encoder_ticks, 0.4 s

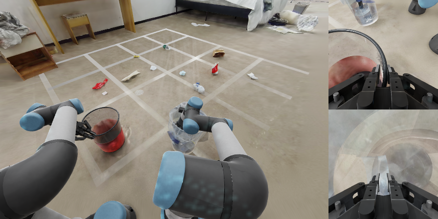R joints -193 -91 121 -119 -74 -7, 459 -106 154, 3 27 -96, -10 -96 -27, 14. L joints -151 -83 100 -77 -126 139, 370 404 258, -5 -70 -71, -99 14 -7, 13. Camera -74 -36 924, 69 2 -72, 0 -100 -3
-143,1015,3427,695,1201,1972,14,332,1100,3180,1167,611,3626,13

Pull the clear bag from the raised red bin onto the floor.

-140,1028,3441,672,1198,1974,0,334,1101,3184,1165,610,3626,0
